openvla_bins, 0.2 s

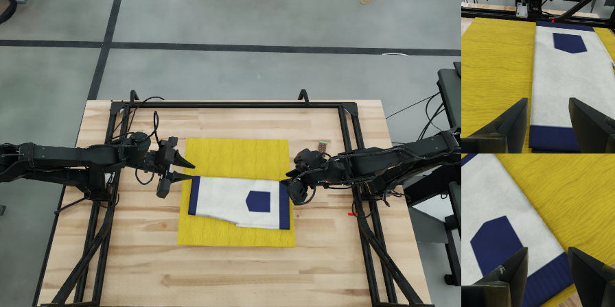R 173 77 912, -68 12 73, 54 -58 60, 31. L -124 57 920, 91 25 34, -5 86 -50, 31. Camera 1041, 0 -41 -91

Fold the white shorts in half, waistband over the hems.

129 130 125 117 147 140 103 120 128 123 131 130 127 101
